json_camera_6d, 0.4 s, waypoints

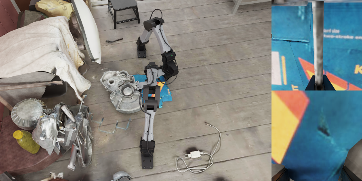R 220 -101 1567, 0 52 86, -52 -73 44, 55. L 108 11 1459, 4 59 81, -16 -80 58, 7. Camera 1296, 0 -52 -85
{"right": {"position": [0.220, -0.101, 1.567], "rotation": [-0.855, 0.446, -0.267, -0.519, -0.731, 0.443], "gripper": 0.055}, "left": {"position": [0.108, 0.011, 1.459], "rotation": [-0.986, 0.156, -0.065, -0.164, -0.795, 0.584], "gripper": 0.007}}

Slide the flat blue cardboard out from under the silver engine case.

{"right": {"position": [0.221, -0.101, 1.567], "rotation": [-0.853, 0.446, -0.269, -0.521, -0.730, 0.442], "gripper": 0.013}, "left": {"position": [0.107, -0.020, 1.431], "rotation": [-0.984, 0.174, -0.028, -0.164, -0.850, 0.501], "gripper": 0.000}}
